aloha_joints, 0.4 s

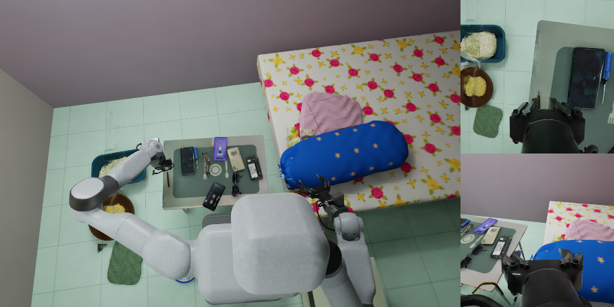R joints -124 66 69 136 29 -27 -25, 298 -326 216, 77 22 -60, 28 -96 1, 88. L joints -24 -32 92 -85 -140 41 -37, 434 380 44, 0 0 -100, 14 -99 -1, 25. Camera 37 39 1352, 34 -1 -94, -6 -100 -2
[-0.421, -0.553, 1.607, -1.482, -2.441, 0.718, -0.651, 0.28, -2.170, 1.151, 1.204, 2.366, 0.513, -0.466, -0.436, 1.00]

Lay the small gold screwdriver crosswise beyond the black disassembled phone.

[-0.425, -0.482, 1.623, -1.569, -2.400, 0.690, -0.640, 0.27, -2.170, 1.151, 1.204, 2.366, 0.513, -0.466, -0.436, 1.00]
